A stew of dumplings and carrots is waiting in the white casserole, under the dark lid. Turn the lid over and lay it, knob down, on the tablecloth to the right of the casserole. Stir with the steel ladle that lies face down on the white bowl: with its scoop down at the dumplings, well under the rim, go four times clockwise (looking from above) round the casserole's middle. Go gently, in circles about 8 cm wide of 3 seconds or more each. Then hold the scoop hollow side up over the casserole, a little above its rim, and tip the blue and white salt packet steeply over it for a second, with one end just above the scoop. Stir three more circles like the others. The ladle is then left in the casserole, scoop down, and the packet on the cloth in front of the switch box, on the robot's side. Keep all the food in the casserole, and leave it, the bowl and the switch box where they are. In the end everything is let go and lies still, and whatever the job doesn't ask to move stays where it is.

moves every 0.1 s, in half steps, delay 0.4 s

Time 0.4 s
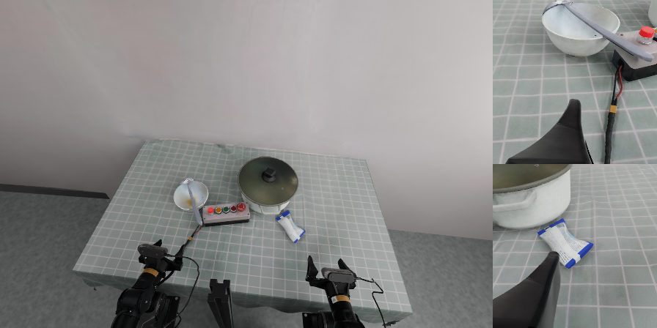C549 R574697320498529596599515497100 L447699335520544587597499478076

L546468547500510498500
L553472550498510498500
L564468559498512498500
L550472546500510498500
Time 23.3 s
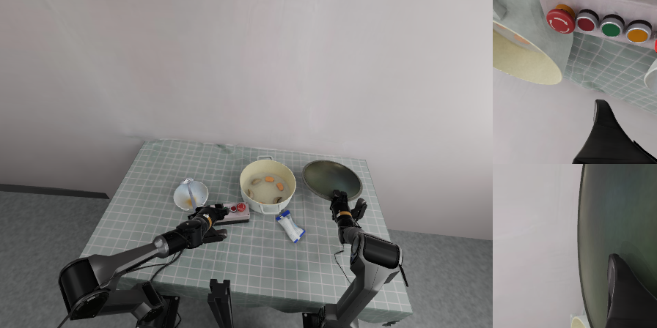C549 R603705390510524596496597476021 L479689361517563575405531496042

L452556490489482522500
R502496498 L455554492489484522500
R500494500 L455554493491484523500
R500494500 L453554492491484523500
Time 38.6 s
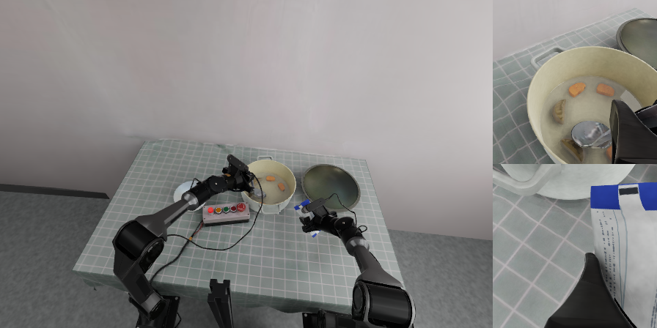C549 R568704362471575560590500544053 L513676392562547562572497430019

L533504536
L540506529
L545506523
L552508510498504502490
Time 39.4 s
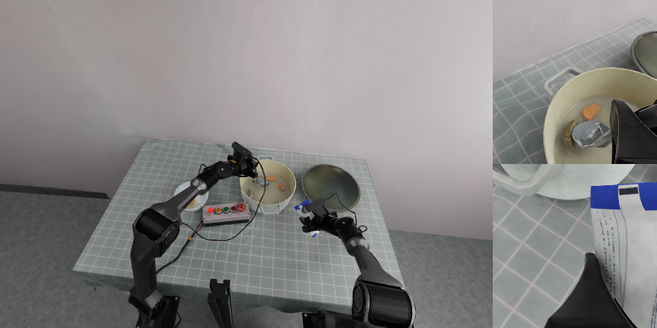C549 R568704362471575560590500544053 L520675406563547562572497430019

L546500466
L536498461
L529498456
L514496450
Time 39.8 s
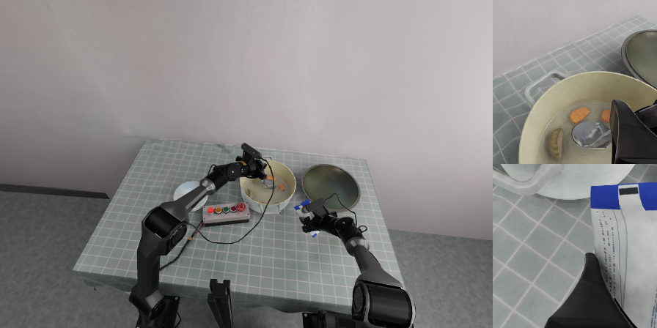C549 R568704362471575560590500544053 L528677403564549560570496429019

L506494447
L494494448
L486494451
L479496458
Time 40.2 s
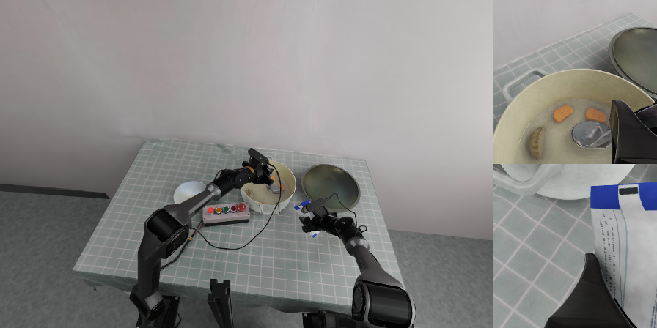C549 R568704362471575560590500544053 L532677397563549560570496429019

L473496463
L470496471
L467496480
L467494490
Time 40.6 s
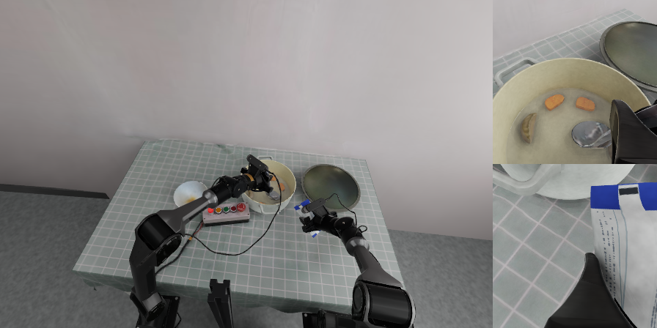C549 R568704362471575560590500544053 L530677389563549560571496429019

L466496498
L466496504
L468498506
L469498512
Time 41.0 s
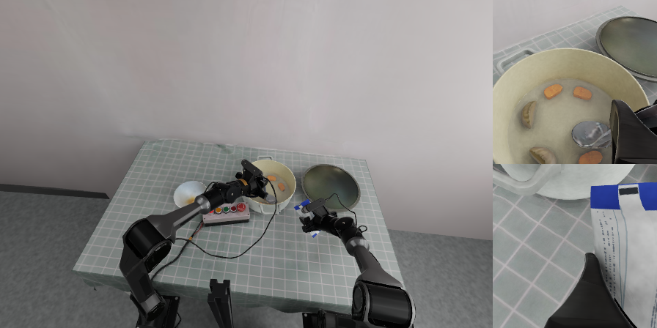C549 R568704362471575560590500544053 L525677385564549560570496428019

L468500516500500502490
L470500522
L475502523
L486500516
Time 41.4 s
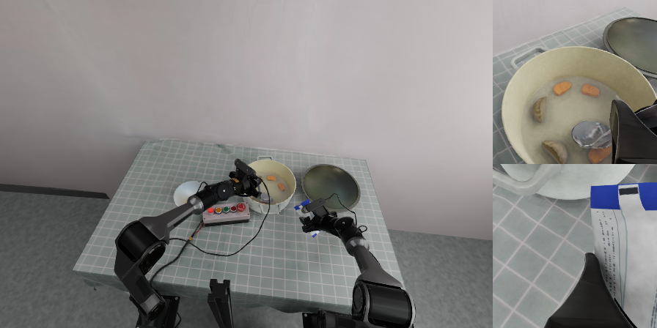C549 R568704362471575560590500544053 L519676387563547561571497429019

L496500517
L500502518
L502504518498506500490
L502504516498506500490
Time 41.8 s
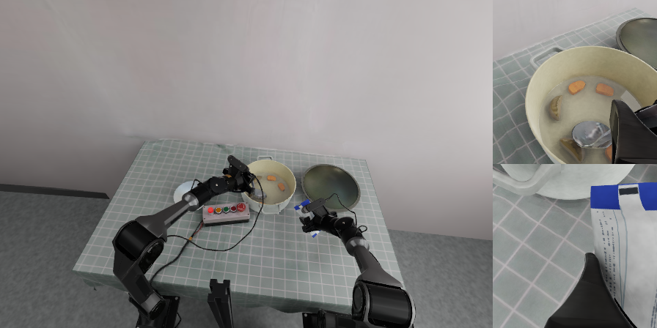C549 R568704362471575560590500544053 L513676391562547563572498431019

L503502510
L507502509
L507502511
L508504513
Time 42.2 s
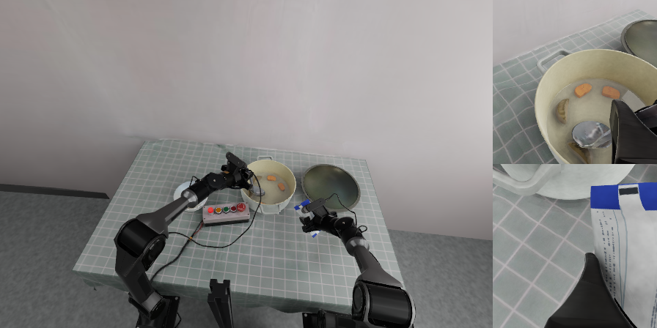C549 R568704362471575560590500544053 L512676394562547562572498430019

L505504511
L507504505
L508504499
L508504497
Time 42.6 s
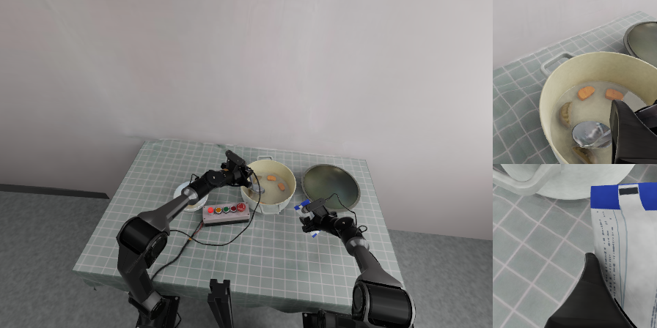C549 R568704362471575560590500544053 L512676397563547562572497430019

L508502497
L506502497
hold
hold
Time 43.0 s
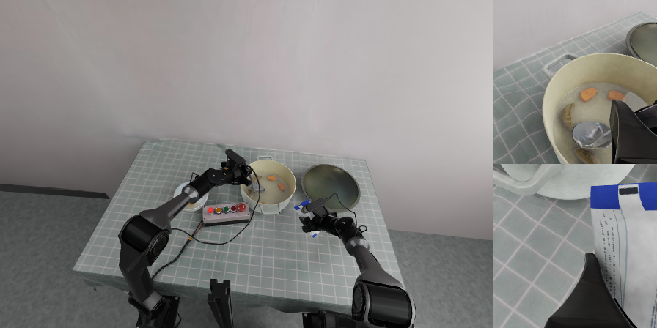C549 R568704362471575560590500544053 L512676398563547562571497430019

hold
hold
hold
L501500506
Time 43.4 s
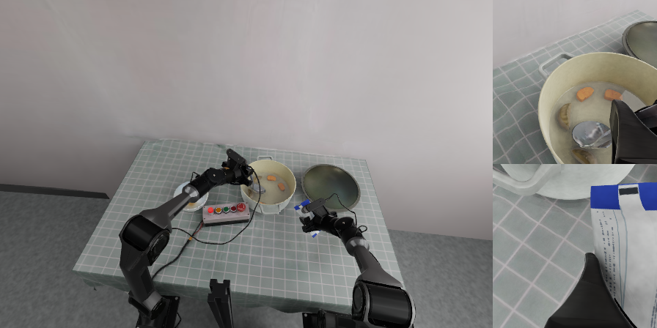C549 R568704362471575560590500544053 L513676397564548561570497429019

L503500510
L510500519
L515498526
L524498529
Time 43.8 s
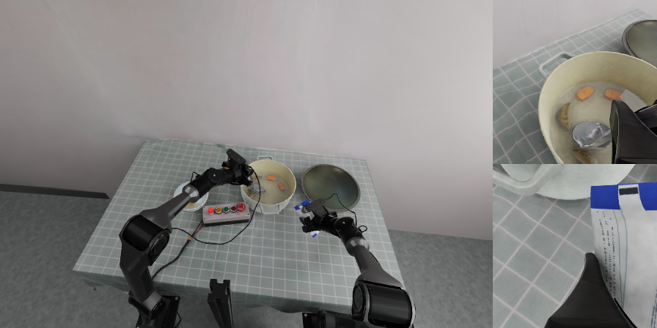C549 R568704362471575560590500544053 L513676397564548561570497429019

L532500530
L539500525
L548500516
L553502504
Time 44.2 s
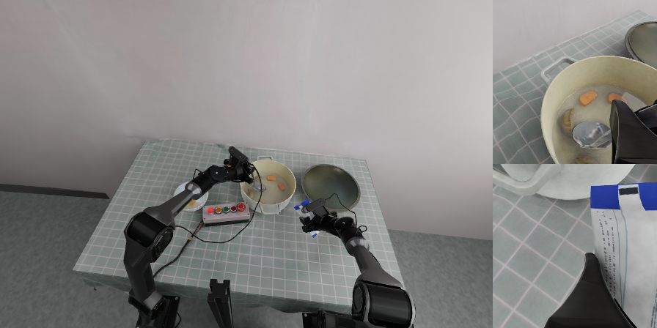C549 R568704362471575560590500544053 L515676402564548561570498428019

L556500493
L554498481
L551494474
L544494466
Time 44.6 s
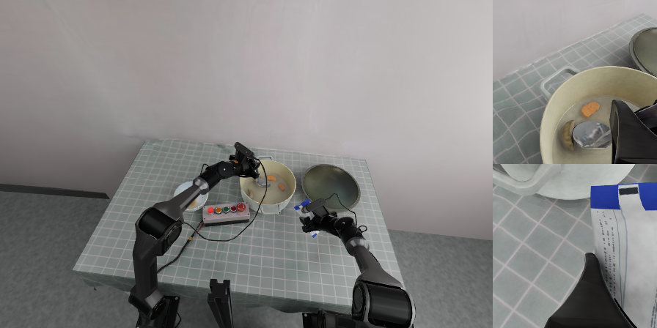C549 R568704362471575560590500544053 L522676406563548561570498429019

L539496461
L529494456
L518494449
L505494445
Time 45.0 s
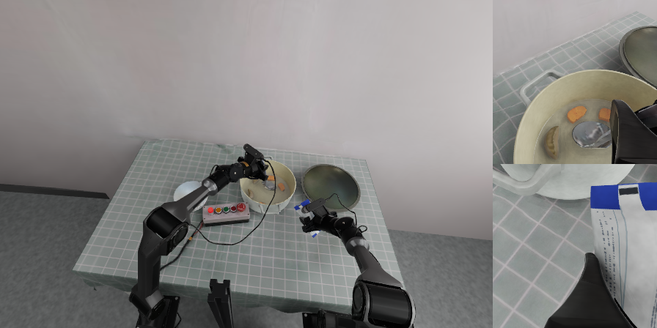C549 R568704362471575560590500544053 L529677402563550560570498428019

L495494446
L484494450
L478494454
L471494463
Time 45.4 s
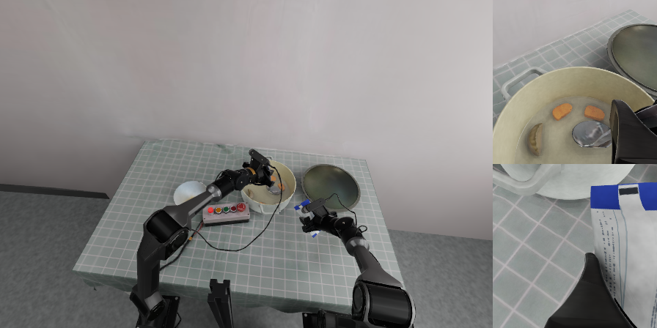C549 R568704362471575560590500544053 L532677395562550560570498429019

L468494470
L467494478
L464494488
L462494499
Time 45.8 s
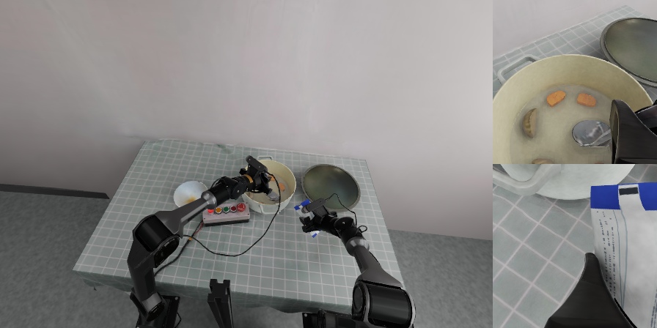C549 R568704362471575560590500544053 L528677388562550560571498429019

L462494505
L463494511
L463494513
L464494521
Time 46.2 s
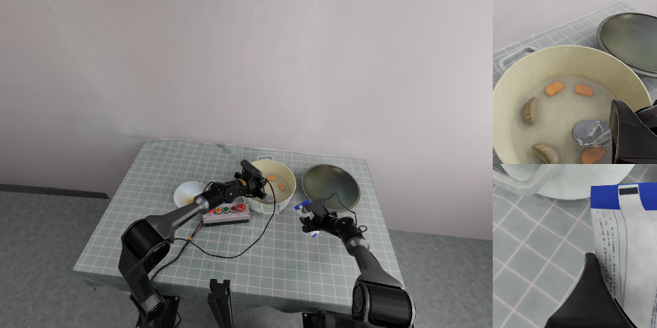C549 R568704362471575560590500544053 L524677385564550559569497428019

L465496525
L470496532
L476494537
L489494544
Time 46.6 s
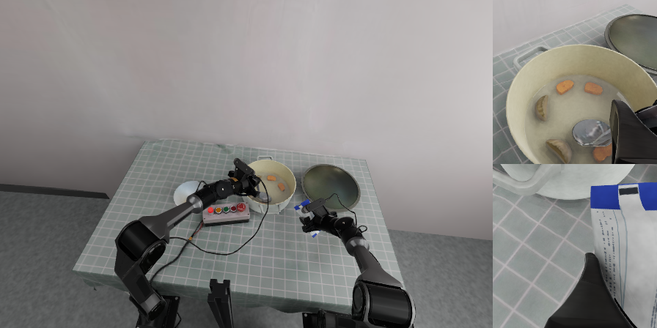C549 R568704362471575560590500544053 L518677388563548560570498429019

L498496547
L510498547
L520500544
L529500537
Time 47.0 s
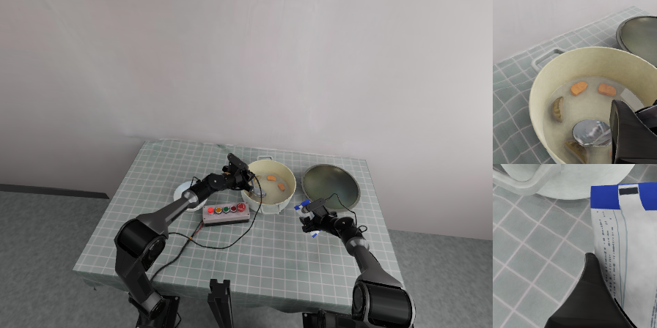C549 R568704362471575560590500544053 L513676394563548561570499429019

L534500532
L541500523
L552498512
L554500499
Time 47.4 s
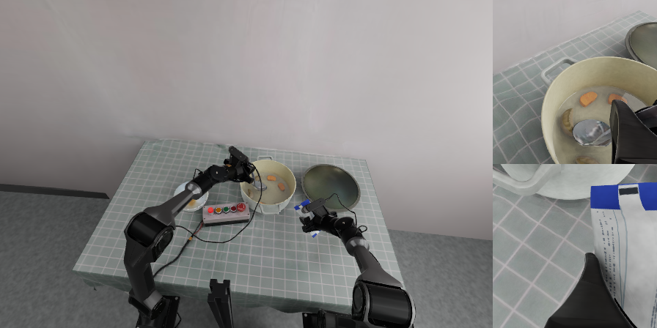C549 R568704362471575560590500544053 L516676402563548561570498429019

L557500489
L554498477
L551496472
L542494465
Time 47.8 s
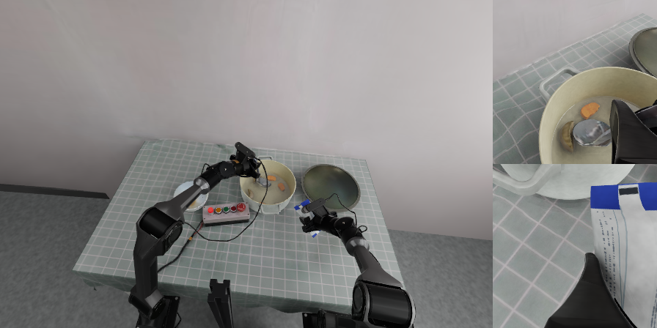C549 R568704362471575560590500544053 L522676406563548561570498429019

L536492461
L523492455
L514494448
L501492445
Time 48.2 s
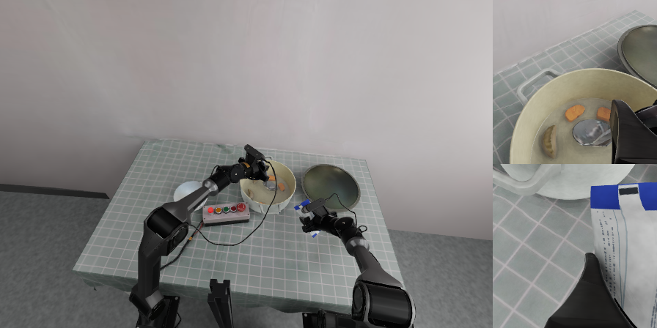C549 R568704362471575560590500544053 L530677402563550560570498428019

L493492446
L482492452
L475492457
L470492465
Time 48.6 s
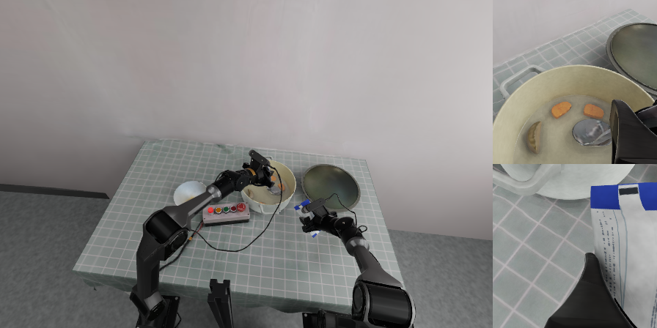C549 R568704362471575560590500544053 L532677394562550560570498429019

L468492472
L466492482
L465492492
L462492501
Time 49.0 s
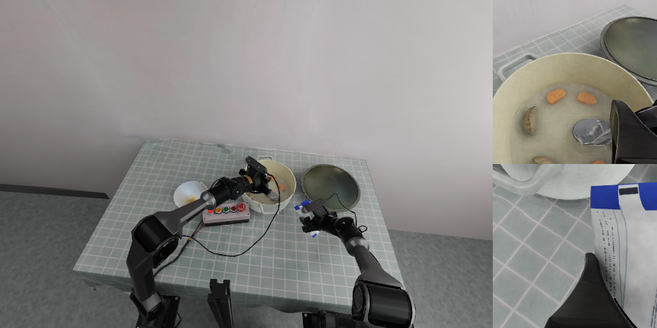C549 R568704362471575560590500544053 L528677387562550560570498429019

L463492507
R497496504 L465490510504496498490
R493492511502500502490 L465488510506496497490
R483478528507498505490 L468484502510492499490
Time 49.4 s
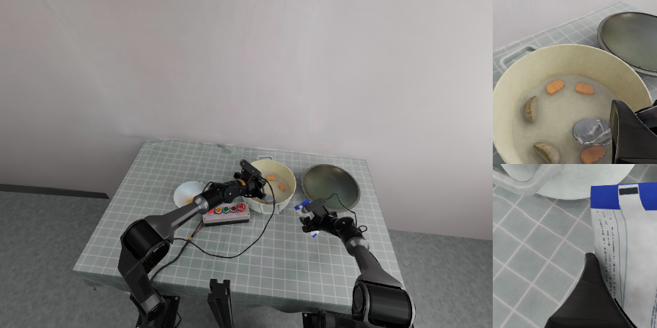C549 R568704362471575560590500544053 L523678385563550559569497428019

R475466545511498507490 L471482494516490500490
R463456559513498510490 L474472487524486495490
R457456564512498513490 L479464480532488494490
R461460559512500513490 L485464480531490492490
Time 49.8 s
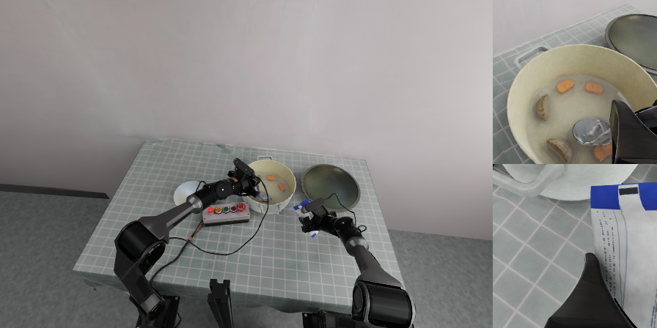C549 R567703363470574560590501544053 L518677386563548561570499429019

R461460561512500513490 L485464480533496486490
R459458563512500513490 L483462478534500480490
R459458561512500513490 L487462475533504476490
R459456561512500513490 L487460479531510474490
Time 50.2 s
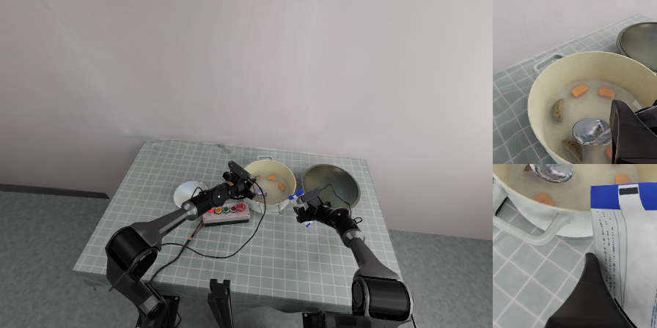C549 R560696372464568564588502547053 L514673384558540571575508434019

R457454562512500513490 L482462486527514471490
R459456559512500513490 L480464488523516471490
R459454559512500513490 L483468492516522470490
R457452562512500513490 L484470498512528470490
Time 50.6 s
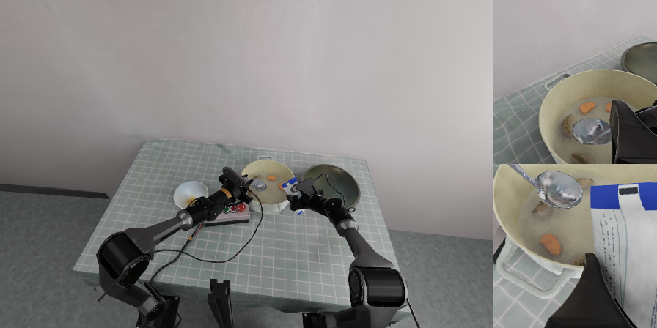C549 R553689381460561568587504548053 L511670381562523575575513435019

R459454557512500513490 L486474500508530471490
R460460555512500513490 L492486501503532475490
R462466551509500511490 L495492505498530480490
R467472544509500509490 L497490504496528484490
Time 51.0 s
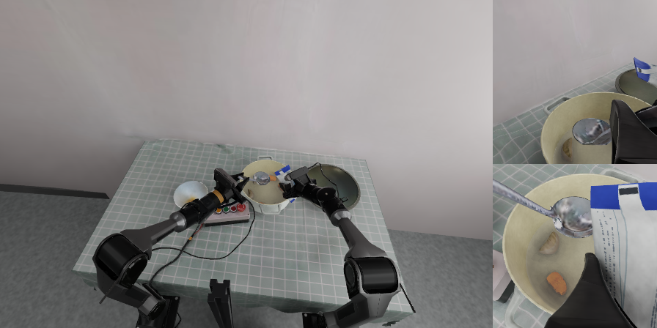C549 R546682391455554572586505550053 L507665382570507571571509430019

R472476538507502509490 L497486504498524486490
R483484526505502507490 L500488500499518488490
R485488524505502505490 L502490498499514490490
R485490522503500506490 L500492500497512492490
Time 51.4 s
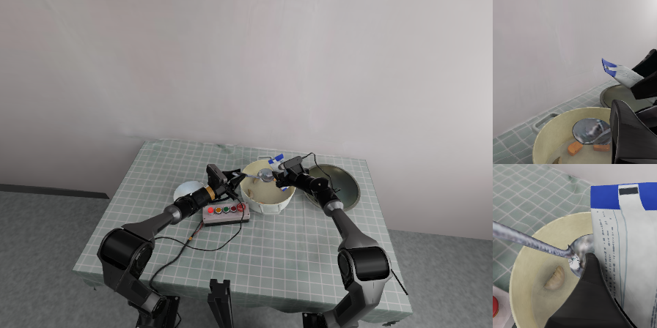C549 R540676399452547574586507551053 L505665385580500560560503420019

R485490522 L500492500497512492490
R486492520502500504490 L500492500497512492490
R488492518502502504490 L500492500497512492490
R488494518504500503490 L500492500497512492490
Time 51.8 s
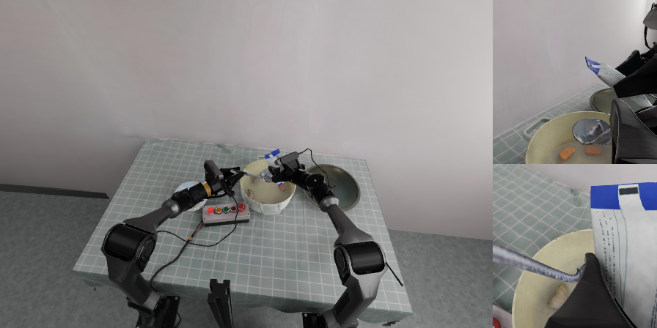C549 R537675402451544575585508551053 L504664386584498555555500416019

R488494518 L500492500497512492490
R492494515 L502494498499510494490
R495496511 L501494496499506494490
R499496508 L503494494499504494490
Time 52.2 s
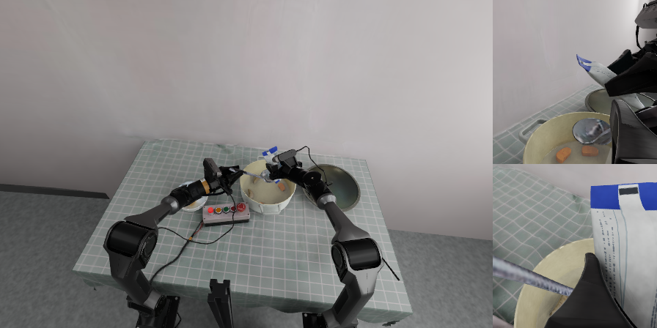C549 R534674404450543575585509551053 L503664387586498551551499414019

R501496506 L503494494499504494490
R499496506 L503494494499504494490
R499496506 L501492494499504494490
R501498506 L501494494
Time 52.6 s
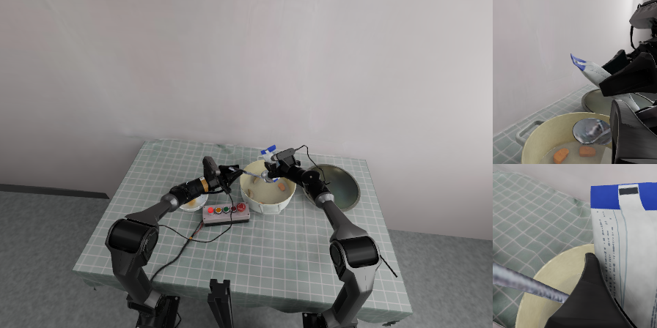C549 R533673405449542576585509552053 L503664388587498549549498413019

L500496496
hold
hold
hold
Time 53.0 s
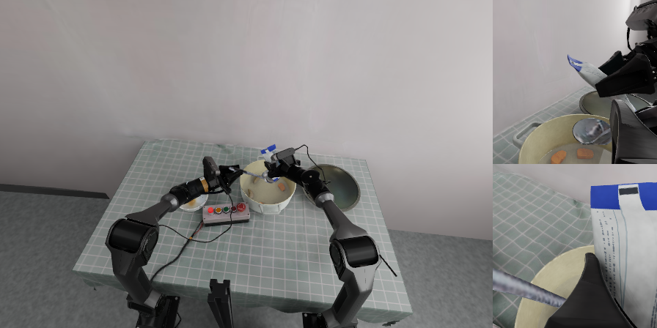C549 R533673406450541576585509552053 L504663387588496547547497412019

hold
R502502502500504498490
R503504506501510496490
R505506511503520494490
R510508515505528491490
R514506518511534493490
